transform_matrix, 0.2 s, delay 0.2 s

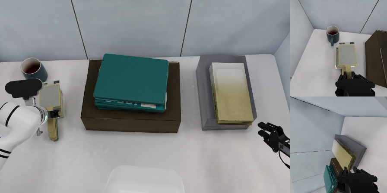R 322 -376 198, 76 42 -50, -44 -24 -86, 27. L 421 309 105, 42 7 -90, 16 -99 0, 22. Camera -1 -3 1030, 47 -2 -88, -2 -100 1
right matrix: 0.482 -0.440 0.757 0.322 -0.876 -0.242 0.417 -0.376 -0.001 -0.865 -0.502 0.198; gripper: 0.027
left matrix: 0.892 0.158 0.423 0.421 0.141 -0.987 0.071 0.309 0.429 -0.003 -0.903 0.105; gripper: 0.022

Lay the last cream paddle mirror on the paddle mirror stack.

right matrix: 0.479 -0.443 0.758 0.321 -0.878 -0.238 0.416 -0.377 -0.004 -0.864 -0.503 0.198
left matrix: 0.890 0.179 0.419 0.418 0.161 -0.984 0.079 0.318 0.426 -0.003 -0.905 0.084; gripper: 0.009
